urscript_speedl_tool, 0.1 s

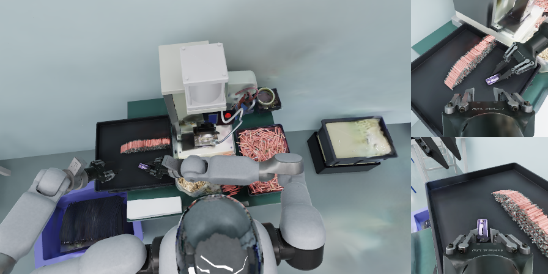R -289 1234 366, -76 61 23, 30 2 95, 25. L -381 1121 336, 42 79 44, 73 0 -68, 39. Camera 1288, -2 92 38, 100 2 0

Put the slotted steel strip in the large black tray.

speedl(in_tool([-0.011, 0.006, 0.005, -0.02, -0.05, 0.00]), a=5) # right
rq_move(161) # right
speedl(in_tool([0.000, 0.000, 0.000, 0.00, 0.00, 0.00]), a=5) # left
rq_move(154) # left
